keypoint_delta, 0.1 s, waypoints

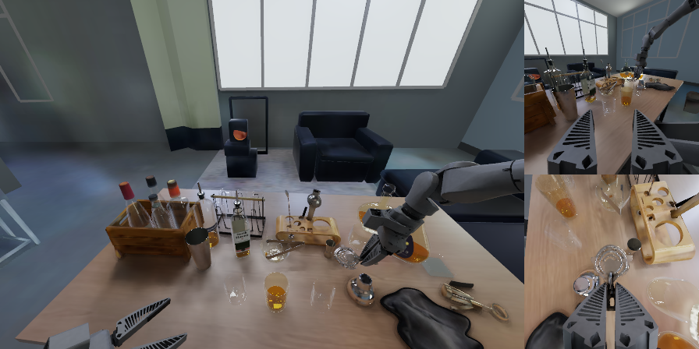R 356 608 442, -29 96 6, 25 1 97, 17. L -222 527 225, 70 34 63, 67 0 -74, 91. Base. Camera 696, -1 50 87, 100 1 0

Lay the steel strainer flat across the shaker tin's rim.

R501469502500501511497500498 L500500500503500496497500503 B500500500
